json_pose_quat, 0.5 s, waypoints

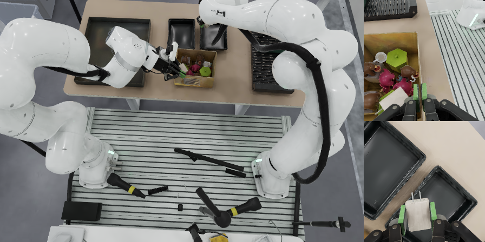R 635 -63 105, 21 16 -96, 72 -69 4, 34. L 343 30 95, -6 -76 -64, -100 7 0, 3. Camera -203 7 988, 34 1 -94, 5 -100 0
{"right": {"position": [0.635, -0.063, 0.105], "rotation": [0.032, -0.911, -0.390, -0.129], "gripper": 0.034}, "left": {"position": [0.343, 0.030, 0.095], "rotation": [0.310, 0.617, -0.664, 0.287], "gripper": 0.003}}

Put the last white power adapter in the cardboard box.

{"right": {"position": [0.429, -0.064, 0.139], "rotation": [0.022, -0.821, -0.555, -0.129], "gripper": 0.015}, "left": {"gripper": 0.000}}
